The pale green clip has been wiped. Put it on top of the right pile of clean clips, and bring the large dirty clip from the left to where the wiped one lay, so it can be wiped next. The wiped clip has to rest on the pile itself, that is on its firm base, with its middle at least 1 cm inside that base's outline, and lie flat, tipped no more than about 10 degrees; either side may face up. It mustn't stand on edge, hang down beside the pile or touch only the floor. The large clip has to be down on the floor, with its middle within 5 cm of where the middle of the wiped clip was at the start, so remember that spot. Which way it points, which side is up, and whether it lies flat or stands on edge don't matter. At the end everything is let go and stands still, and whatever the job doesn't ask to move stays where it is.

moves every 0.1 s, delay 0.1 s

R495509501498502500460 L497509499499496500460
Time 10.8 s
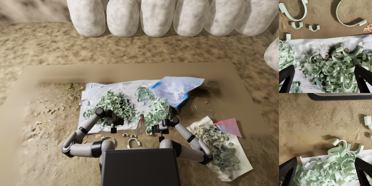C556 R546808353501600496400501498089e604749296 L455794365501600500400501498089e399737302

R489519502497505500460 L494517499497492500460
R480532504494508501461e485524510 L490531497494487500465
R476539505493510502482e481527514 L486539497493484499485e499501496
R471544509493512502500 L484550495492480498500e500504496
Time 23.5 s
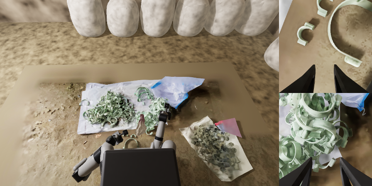C556 R564818404512581557598500479042e535792304 L463846351531594516545500411027e408773273

done
